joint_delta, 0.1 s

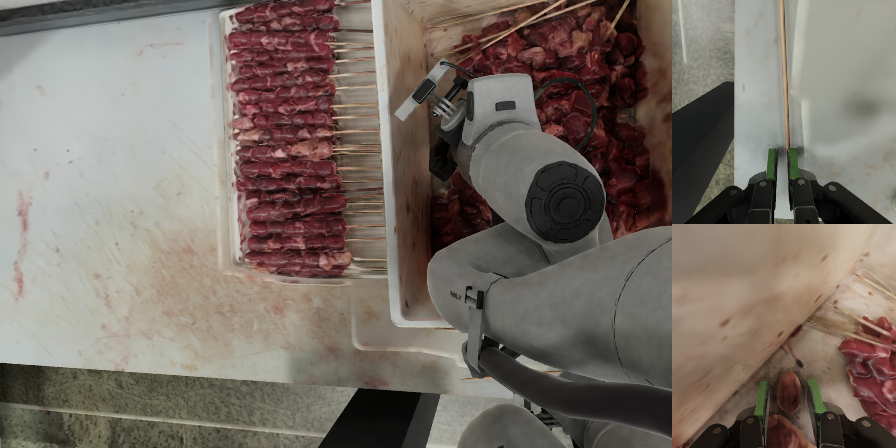R joints 14 57 16 -116 1 197 -28, 543 74 36, 31 34 -89, 75 -66 0, 36. L joints -67 41 -1 -141 -19 181 -144, 184 -109 21, -1 2 -100, 99 14 -1, 13. Camera 462 9 859, -7 28 -96, -3 -96 -28

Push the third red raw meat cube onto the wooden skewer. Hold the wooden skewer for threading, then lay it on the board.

R507510495510502503498499 L513520491509499524502501
